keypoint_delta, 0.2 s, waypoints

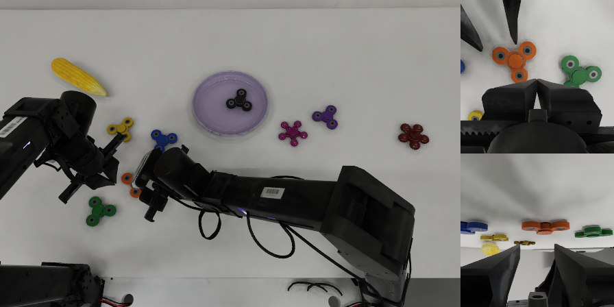R -194 658 231, -74 60 31, -39 0 -92, 41. L -268 647 221, 13 99 -9, -56 -1 -83, 0. Camera 700, -1 91 41, 100 1 0

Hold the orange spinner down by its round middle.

R501496499495494504493494495 L499502500499501501499501501
